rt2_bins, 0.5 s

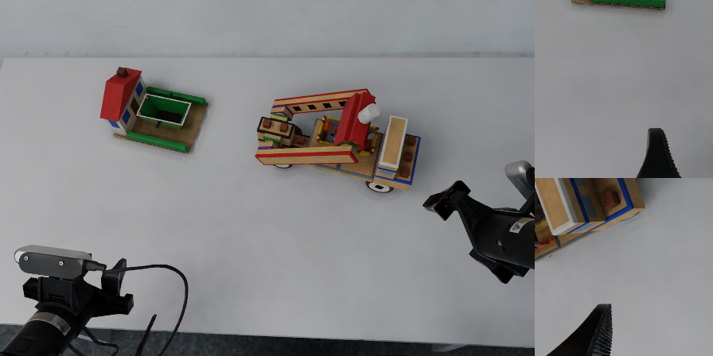R 228 -238 175, 43 30 -85, -53 -68 -50, 99. L 172 275 172, 75 -11 -66, -16 -99 -2, 46. Camera 1 -6 849, 41 6 -91, 1 -100 -6

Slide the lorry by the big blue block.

0 106 118 127 78 95 175 0 128 128 128 128 128 128 136
